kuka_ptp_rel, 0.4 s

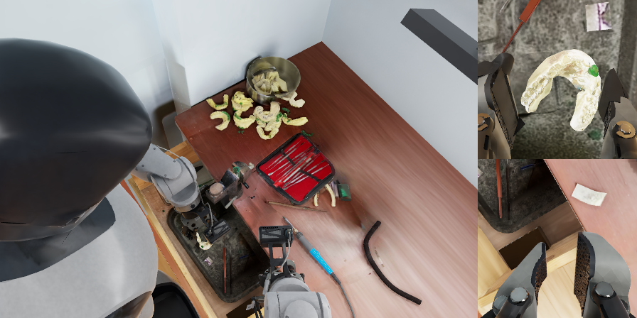R joints -33 -13 36 -132 -10 -7 61, 336 -170 105, 26 46 -85, 87 -50 0, 20. L joints 62 -48 -28 -110 58 -25 -51, 259 57 -113, 6 -47 -88, -99 -12 0, 57. Camera 139 -319 994, 27 43 -86, 85 -53 0

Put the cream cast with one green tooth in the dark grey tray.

R: GRIP(21.7)
L: PTP_REL {A1 0.37, A2 -0.76, A3 0.73, A4 2.11, A5 1.69, A6 -0.15, A7 1.87}
L: GRIP(50.3)
